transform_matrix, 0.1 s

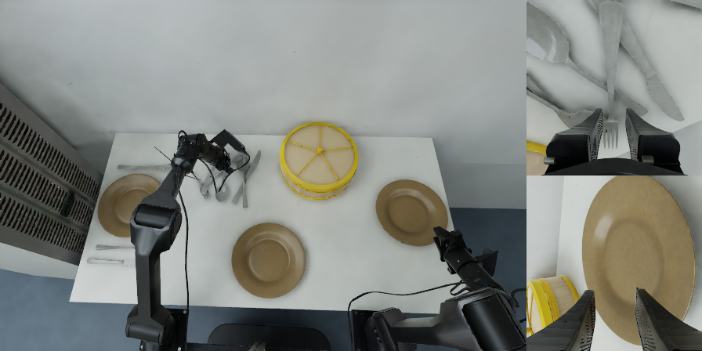R 247 -488 102, 81 10 -57, -54 -23 -81, 28. L 515 156 47, 25 -25 -93, 72 70 1, 25. Camera 12 -1 990, 43 2 -90, 1 -100 -2
right matrix: 0.210 -0.541 0.815 0.247 -0.969 -0.227 0.099 -0.488 0.132 -0.810 -0.571 0.102; gripper: 0.028
left matrix: -0.650 0.717 0.253 0.515 0.671 0.697 -0.251 0.156 -0.356 0.007 -0.934 0.047; gripper: 0.025

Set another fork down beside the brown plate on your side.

right matrix: 0.211 -0.541 0.814 0.247 -0.969 -0.227 0.100 -0.488 0.131 -0.810 -0.572 0.102
left matrix: -0.642 0.728 0.240 0.512 0.684 0.685 -0.250 0.157 -0.347 0.004 -0.938 0.035
